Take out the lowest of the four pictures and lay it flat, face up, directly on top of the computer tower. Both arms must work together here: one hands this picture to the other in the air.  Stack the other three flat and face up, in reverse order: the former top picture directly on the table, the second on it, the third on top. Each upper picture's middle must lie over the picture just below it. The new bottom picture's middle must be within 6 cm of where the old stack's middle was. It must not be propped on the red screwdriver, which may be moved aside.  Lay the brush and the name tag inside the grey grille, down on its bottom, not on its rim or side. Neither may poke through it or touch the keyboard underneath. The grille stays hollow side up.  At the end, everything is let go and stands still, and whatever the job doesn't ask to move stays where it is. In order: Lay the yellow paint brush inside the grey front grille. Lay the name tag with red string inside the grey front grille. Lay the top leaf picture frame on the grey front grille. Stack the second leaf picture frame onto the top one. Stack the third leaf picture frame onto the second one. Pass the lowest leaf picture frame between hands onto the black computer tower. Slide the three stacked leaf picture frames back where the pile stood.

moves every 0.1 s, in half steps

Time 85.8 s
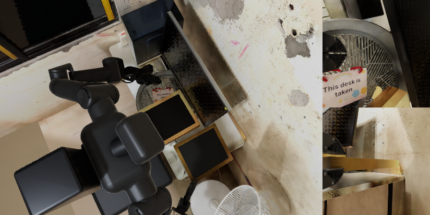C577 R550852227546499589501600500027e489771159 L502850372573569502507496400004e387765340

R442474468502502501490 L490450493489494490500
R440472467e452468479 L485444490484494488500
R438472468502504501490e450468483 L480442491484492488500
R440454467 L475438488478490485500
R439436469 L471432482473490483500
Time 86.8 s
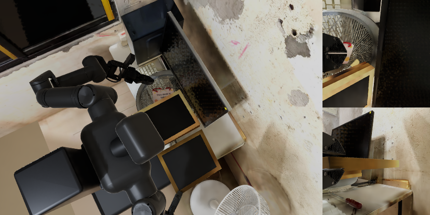C577 R529827216545499589501600501027e475744145 L492826363587548488513455412004e376755325

R484432506502494501490e485440484 L479470488480494491500
R481438522502490501490 L476468486479494488500
R478442541502484501490 L475464484476494486500
R481450540503484499490 L478474490480494491500
R480464546503486499490 L481480489481496493500
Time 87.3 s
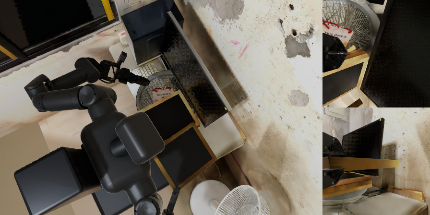C577 R524814222535499594500600500027e476733142 L487818359592537484511437423004e373752320

R476474560502486501490 L482478482478498494500
R475474570503486499490 L480480482478500494500
R473480571503488499490e488510506 L484484477478502496510
R472484573504490502490 L485488475477504498510
R474484574504492500490 L489488472479504499508
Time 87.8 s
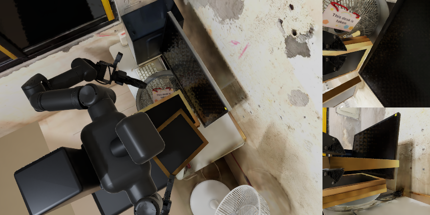C577 R517811238524501597500600499027e475734142 L483814353593529476508422438011e372749320

R484484548 L493494486487502498500
R485488546 L493496481487504500510
R479494559502498501490 L494496471480508499509
R471488575 L492496465478510500507
R484488548e476524513 L496500480487506500500
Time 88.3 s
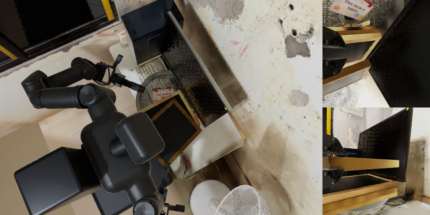C577 R511811251521501598500600499027e472739144 L481812347591524467505414450021e372748323

R484488548504498500490e475526515 L495498473482506500510
R480492561 L491494458471510500510
R482486551 L493496468478508500507
R490486535506498501490 L493498468478508500512
R493492530 L492494456470512499510
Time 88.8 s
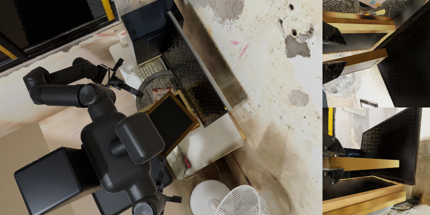C577 R507811261519501598500600499027e468744147 L479811338588516456502405470035e372747327

R494492522 L495498469480508499507
R497490512 L497498474482506500512
R499490506 L497496470478508500510
R500490504 L495496469479510501507
R500492504 L497498483489506499500
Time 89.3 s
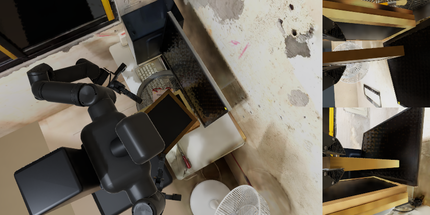C577 R507811263519500598500600500027e468745148 L478810330585508448501401487048e374748332

R500492504 L498498486489504499510
R500492504 L498498486489504499509
R500492504 L500496487489504499507
R500492504 L501498489492502498500
R500492504 L501498489494502499500
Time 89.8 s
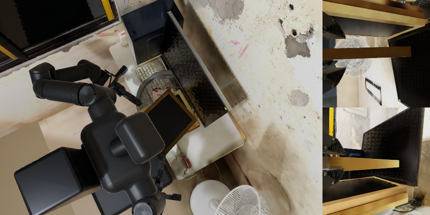C577 R507810263519500598500600500027e468745148 L477810327584503445500400495057e375749334

R501494503 L499498493
R501496503 L499498493496502500500
L500498491494502499500
L500498491494502499500
L500498496
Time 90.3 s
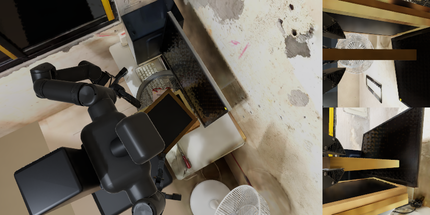C577 R507810263519499598500600501027e467745148 L477810325583501444500400499057e375750335

hold
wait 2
L507498499
L512500494
L526498483
L536496475
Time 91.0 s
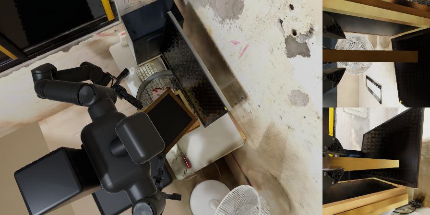C577 R507810263519499598500600501027e467746148 L480810323583501444501400499057e376751334

L540494472
L537496473
L530496479
L524496483
L520496485
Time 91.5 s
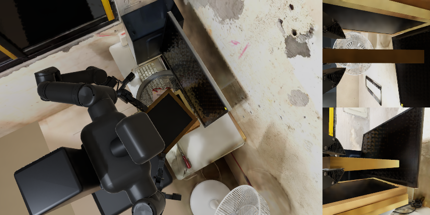C577 R507810263519499598500600501027e467746148 L487810317583501444501400500057e377755333

L519496487
L516496490
L515496492
L515496492
L516496490
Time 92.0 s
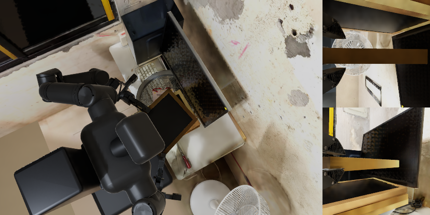C577 R507810263519499598500600501027e467746148 L490810315583501444501400500057e378758332

L511496492
L506496496498500499460
L503498499498500499460
L503498499500500500460
L500500500500500500470
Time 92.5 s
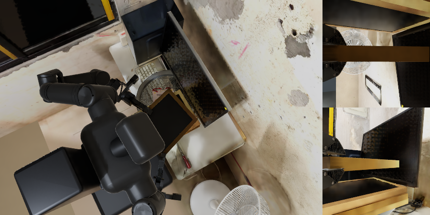C577 R507810263519499598500600501027e467746148 L491810314583500444500400500027e379758332

L500500500500500500474
L500500500500500500474
L500500500500500500474
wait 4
R500500500500500500529
R500500500500500500529
R500502500498500499526
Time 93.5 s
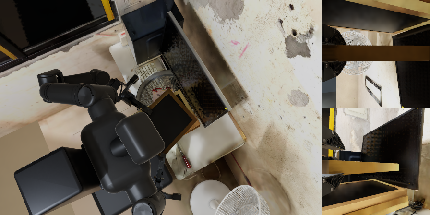C577 R507809264519498598500600502049e467746148 L491810314583501444501400500027e379758332

R499508497497500501511 L500496500
R499506497
R499508497
R499508497
R499508497
R497508488 L495494506501496498490
R495508478 L489492515501492498490
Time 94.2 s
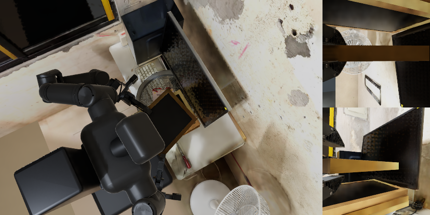C577 R507809263519498598500600502055e467745147 L490809315584500445500400500027e378757330

R492508461 L472488531500482500490
R489510448 L460484543500476500490
R484516450496502500500 L452484550500470500490
R481522460496504500500 L451482552502470501490
R483520470 L458484542501474503490
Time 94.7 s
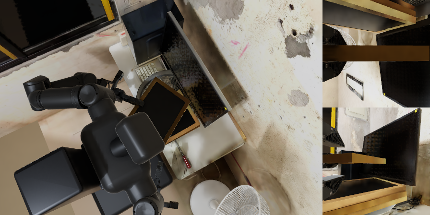C577 R503810253521498598500600502055e466740146 L480805326594500465500400500027e371747319

R481526484499506502508 L460476543500476500490
R478532494500508500508 L460468547500472500490
R479530501500508500506 L463470545502474501490
R482530505500508500508 L467464542502476501490
R480532508500508500507 L470454545500476500490
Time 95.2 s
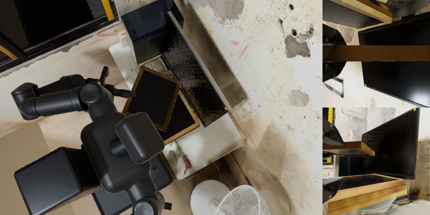C577 R498817253526497596500600503065e460743150 L472797337599499486499400501027e368737308

R478534509499508502505 L470452545500476500490e491438476
R480534510500508500508 L471452546502478501490e492432485
R480534510500508500506 L473450543501478503490
R480534510502510501505 L474448545501478503490
R487522505500506500500e475514524 L483470527502486501490e499450502
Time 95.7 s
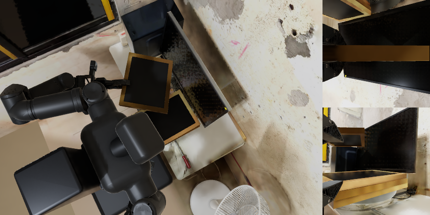C577 R493824256533496594500600504074e453749157 L465785348600499506499400500027e367723302

R486524507499506502507 L484472530502490501490e499448517
R484528506500508500506 L480462537497488501490
R478534509500508500505 L476452551500484500490
R486524507 L485472531502490501490
R489526508499504502506 L486478533501492503490e501456525
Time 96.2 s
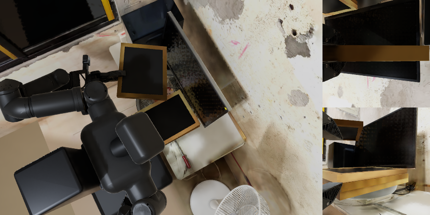C577 R490829257537495593500600505080e449753162 L461777357599499516499400501027e368714302

R487534509500506500506 L482470551502490501490e503450537
R482540514500508500505 L479468559501490503490
R487540514499506502500e506534520 L479478563501488503490
R491540514e514534513 L479486568501488503490
R491538514500502500500 L481490568502490501490e502488534
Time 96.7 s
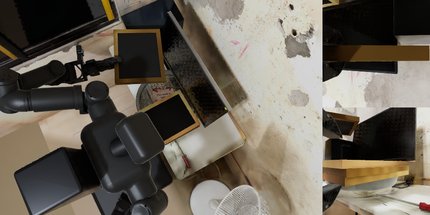C577 R487838261542495591500600505086e448760168 L456770373596499527499400500027e368706310

R497530512 L483496569502490501490e501494540
R499524511 L484502572501488503490
R502522505e521520499 L483504574501488503490
R501516503e524516491 L488502548502494501490
R495508502 L490504549502494501490
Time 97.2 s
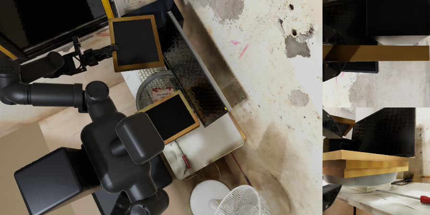C577 R487842263543494590500600506086e451765170 L452770389593500535499400500027e368707318

R496504500 L490504564500490500490
R499506497 L489504570502490501490
R499506497 L491508565502490501490
R499506497e517502488 L498512556502492501490
R499504497e518504486 L500512547502494501490
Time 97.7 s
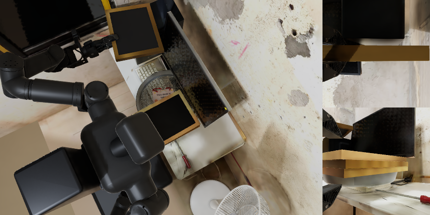C577 R487842263544494590500600506086e452765170 L450772403590500543500400500027e368710324

R495504497 L499508530e498522508
R496504498 L500510522500496500490e497522505
R499504497 L504510520
R499504497 L506514520500496500490
R499504497 L505512518
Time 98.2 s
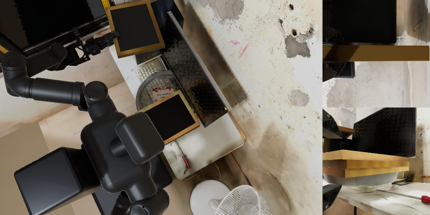C577 R487842263543495590500600506086e453766169 L451775408589500545500400501027e368714327

R499504497 L501506512
Re513502491 L501506507
Re515504492 L501508507
L503510508
L502510510
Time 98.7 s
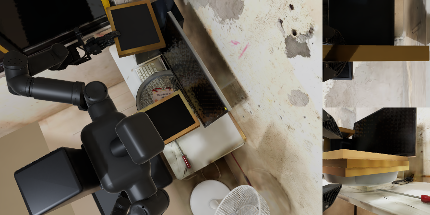C577 R487842263543495590500600505086e455766168 L452777410589500546500400501027e368716329

L501506507
L500504504
L499504502
L499504502502498501530
L501502503503498499530
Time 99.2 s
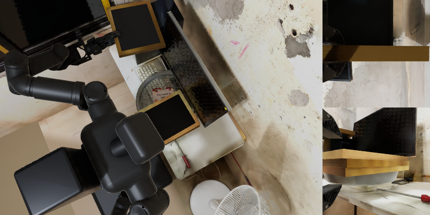C577 R487842263543495590500600505086e455766168 L452778410589500546500400500028e368717329

L502500501500500500526
L500504500499500502511
hold
hold
hold
hold
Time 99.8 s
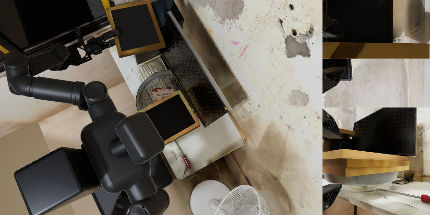C577 R487842263543495590500600505086e455766168 L452777411589499546499400500055e368717329

hold
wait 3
R503500508 L493500497
R508500515 L487500494
R516496532 L473500487
R521492545 L460500481
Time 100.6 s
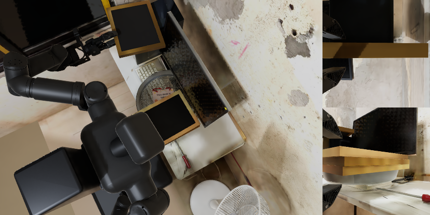C577 R489843266543496590500600504086e455767169 L449777409589499546499400500055e368716328

R522490551 L452502479
R522492546 L454502480
R516492536 L465502485
R514494531 L472502489
R512494526e514512502 L477502489
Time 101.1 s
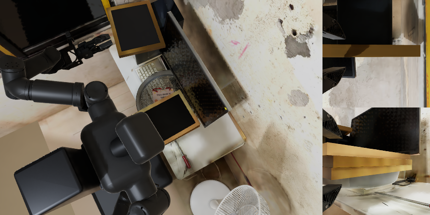C577 R493842275543496590500600505086e456771172 L440777404589499546499400500055e367714324

R511494523e515512501 L477502492
R507494519 L483502494
R506496516 L486500496
R506496512 L489500495
R506496512 L489500495e498506490
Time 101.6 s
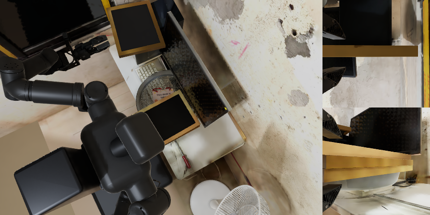C577 R494842278543496590500600505086e458772172 L437777403589500546500400500055e367713322

R505496513 L488502497
R505494513 L489500499
R503494512e512506497 L490498498
R503496508500500500460e512506497 L495498497
R499496506500498500460
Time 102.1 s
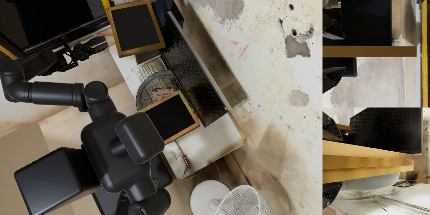C577 R495842280543496590500600505070e460774172 L435777402589500546500400500055e367713321

R501496503500500500460
R500500500500500500460
R500502500500500500460
R500502500500500500460
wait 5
R498498499
R499494497
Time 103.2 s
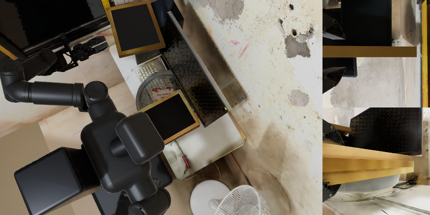C577 R495841281543495590500600505060e460773172 L435777402589500546500400500055e367713321

R499486497
R500478496498500499490
R504472486
R508466477502498496490
R521466461
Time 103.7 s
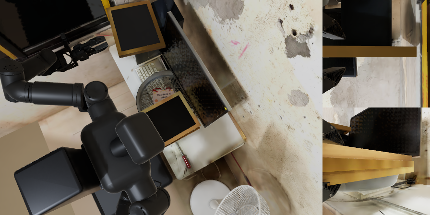C577 R496839276542498591500600502060e461769167 L435777402589500546500400500055e367713321

R531468448
R536474442
R535476439
R532480447
R532480447
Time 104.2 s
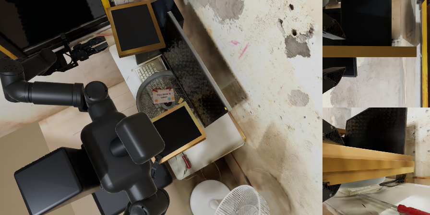C577 R504838261542499591500600502060e467764158 L435777402589500546500400500055e367713321

R535480446504500497490
R535480446
R533480445504500495490
R534480443506498496490e516478481
R533486445e515480483
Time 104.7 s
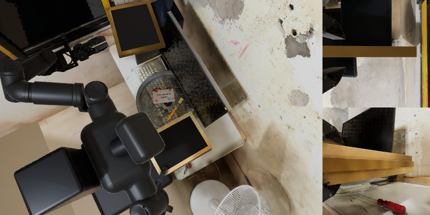C577 R511837246542499591500600501060e472758152 L435777402589500546500400500055e367713321

R536494442502500496490
R536498442501500498490
R532498451
R539504459498500499490
R548512461498500499490
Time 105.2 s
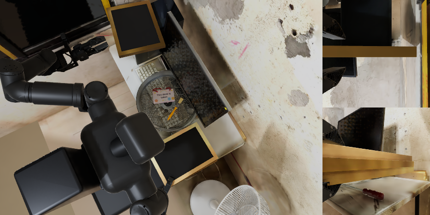C577 R519841232543503590498600498060e478756149 L435777402589500546500400500055e367713321

R537504478
R546498502502498496490
R558500517500498500490
R577498525
R578486537504500495490e517522510
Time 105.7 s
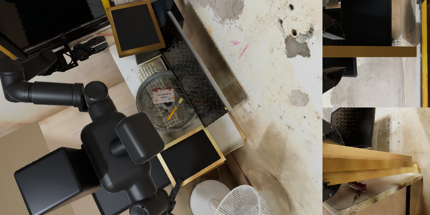C577 R532845232542508590496600494060e484758149 L435777402589500546500400500055e367713321

R560480537507500494490e508522511
R562480536507500494490
R567484541
R563482539504500495490
R563478539504500495490
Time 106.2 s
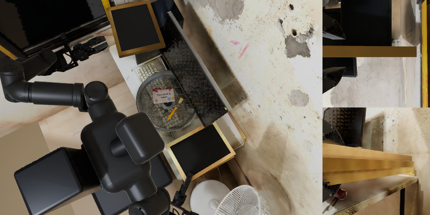C577 R545846239542508590496600493060e489764152 L435777402589500546500400500055e367713321

R566480543
R563476541507500494490
R563482541506500496490e517528521
R556486540
R551482533504500495490
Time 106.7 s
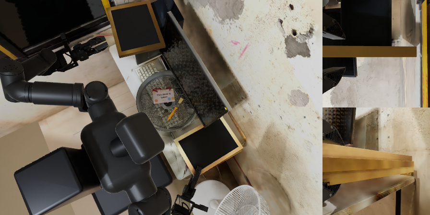C577 R558847247542508591496600493060e493769156 L435777402589500546500400500055e367713321

R547484527504502495490
R534494525
R525492523
R515494520504500497490
R507498517
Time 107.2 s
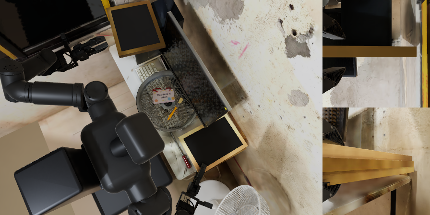C577 R563849250542509590496600492060e496773160 L435777402589500546500400500055e367713321

R507500514503500499490
R507490512
R507488512
R506492512504500497490
R506494512
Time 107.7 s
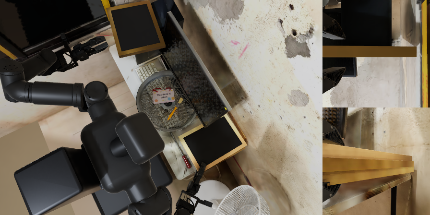C577 R564851252543510590495599491060e496774161 L435777402589500546500400500055e367713321

R505496509
R503498508
R501500507500498500490
R501498507
R500496504
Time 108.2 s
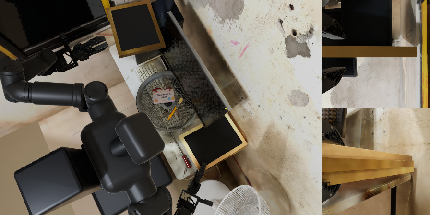C577 R564852253542510590496600491060e497775162 L435777402589500546500400500055e367713321

R498498504
R498498504
R498498504
R496498503
R496498503
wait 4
R500498504497500501514
R501496507495500502511
R506496510491502505523
